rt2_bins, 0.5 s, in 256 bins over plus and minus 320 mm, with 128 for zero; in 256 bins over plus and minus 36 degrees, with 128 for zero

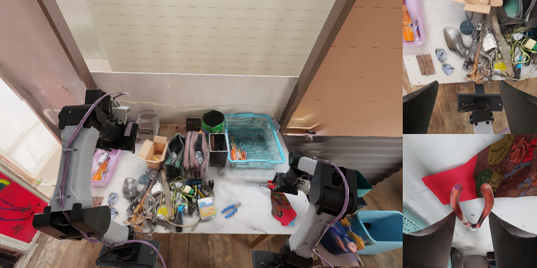R 340 -347 48, 1 -1 -100, -98 22 -1, 47. L 275 350 367, 46 1 -89, 0 -100 -2, 87. Camera -102 30 885, 68 3 -73, 8 -100 3

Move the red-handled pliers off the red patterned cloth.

0 125 178 128 129 135 173 246 128 128 128 128 128 128 0
